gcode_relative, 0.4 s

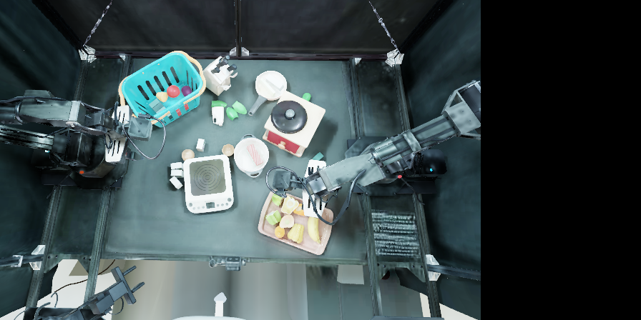R -114 -221 96, 1 -2 -100, -99 15 -2, 57. L 8 269 158, 0 -33 -94, 100 -2 1, 63. Camera -234 -28 876, 27 2 -96, 2 -100 -1

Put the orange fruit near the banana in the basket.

T1 G91 G1 X0.9 Y-0.1 Z0.0 A0.0 B0.0 C0.0 S55.7
T2 G91 G1 X-17.0 Y7.8 Z-6.0 A2.7 B0.1 C-3.9 S62.8
